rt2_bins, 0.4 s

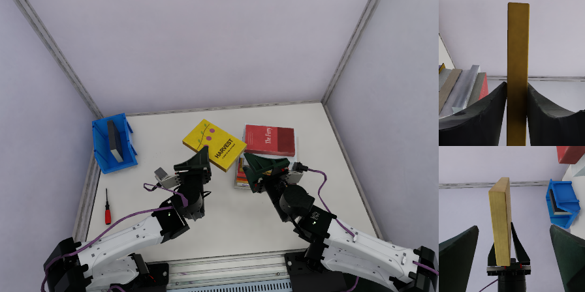R 252 -87 324, 96 29 -1, -1 0 -100, 80. L 294 47 339, 100 1 1, -1 2 100, 19. Camera -101 14 976, 54 -2 -84, -7 -100 -2

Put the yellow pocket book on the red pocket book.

0 128 128 128 129 128 128 20 128 128 127 129 128 128 255
